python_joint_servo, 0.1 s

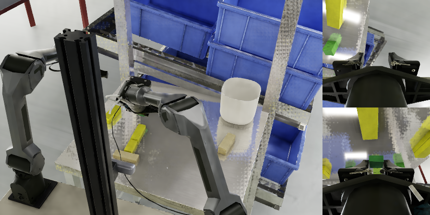R joints 55 126 -102 -44 49 79, 389 90 59, 60 9 -79, -4 100 9, 26. L joints -1 99 -74 8 45 -21, 417 316 105, 40 11 -91, -27 96 0, 54. Camera -555 -334 887, 74 27 -62, 34 -94 -1
right.servo_j([0.957, 2.208, -1.778, -0.769, 0.849, 1.383])
right.gripper.move(0.026)
left.servo_j([-0.009, 1.725, -1.289, 0.137, 0.792, -0.365])
left.gripper.move(0.054)

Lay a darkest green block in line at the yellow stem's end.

right.servo_j([0.960, 2.271, -1.778, -0.797, 0.879, 1.398])
right.gripper.move(0.015)
left.gripper.move(0.053)
